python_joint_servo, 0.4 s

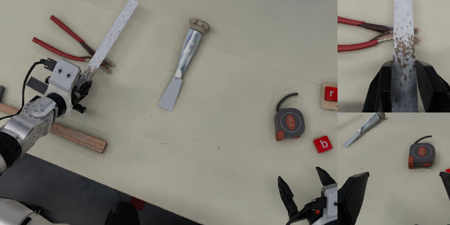R joints 3 -47 -19 -22 44 40 38, 288 -197 106, 71 59 -37, 57 -80 -17, 82. L joints -37 90 -65 2 -92 1 -1, 332 306 49, 77 -11 -63, -14 -99 0, 25. Camera 104 12 941, 25 9 -96, 36 -93 0
right.servo_j([0.055, -0.819, -0.338, -0.379, 0.767, 0.692, 0.663])
right.gripper.move(0.082)
left.servo_j([-0.639, 1.567, -1.133, 0.042, -1.603, 0.013, -0.023])
left.gripper.move(0.025)

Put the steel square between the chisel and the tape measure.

left.servo_j([-0.653, 1.585, -1.089, -0.341, -1.628, 0.002, 0.342])
left.gripper.move(0.000)
